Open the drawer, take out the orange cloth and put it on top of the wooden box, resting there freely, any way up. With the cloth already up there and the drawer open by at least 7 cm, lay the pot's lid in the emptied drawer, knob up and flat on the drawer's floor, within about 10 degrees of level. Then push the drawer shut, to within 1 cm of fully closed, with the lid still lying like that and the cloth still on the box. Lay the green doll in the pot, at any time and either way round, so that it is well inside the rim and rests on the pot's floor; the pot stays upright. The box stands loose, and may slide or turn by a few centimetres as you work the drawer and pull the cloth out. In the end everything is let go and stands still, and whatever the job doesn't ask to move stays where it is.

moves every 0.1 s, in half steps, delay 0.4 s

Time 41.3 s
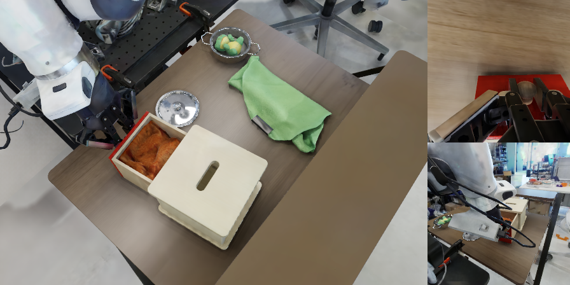C563 R461647323529594483551500586024e412496386

R504498498500500500522
R504498498500500500513
R504500500
R504500500
hold
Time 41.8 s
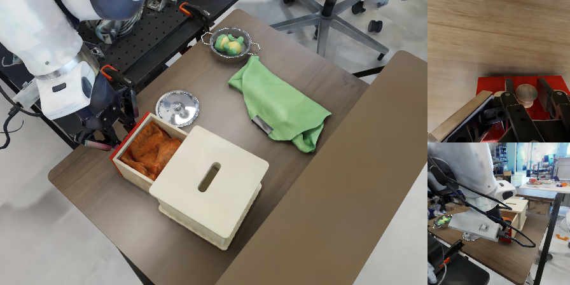C563 R461646323529594483552500586042e412496386

hold
hold
hold
hold
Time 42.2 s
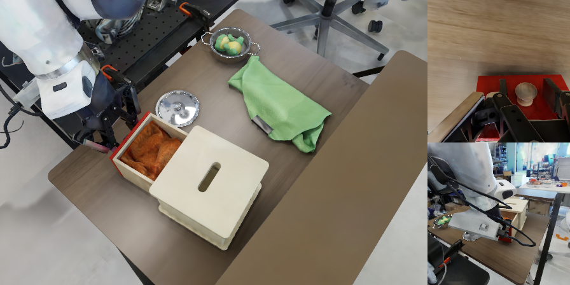C563 R461646323529594483551500586046e412496386

hold
R485472508
R466442518500498500500
R466396520503482508500
R470358522506466515500
R489362511505452522500
